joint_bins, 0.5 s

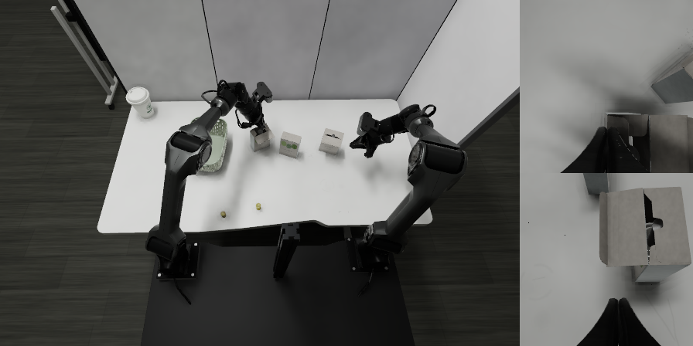R joints -15 103 -68 42 61 -108, 349 -300 127, 21 55 -81, 93 -36 0, 0. L joints -23 130 -114 -19 58 46, 466 26 129, 19 -40 -89, -89 -45 1, 0. Camera -197 49 934, 48 -1 -88, -3 -100 -1

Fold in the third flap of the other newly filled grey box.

128 128 128 128 128 128 0 125 127 144 126 113 131 0
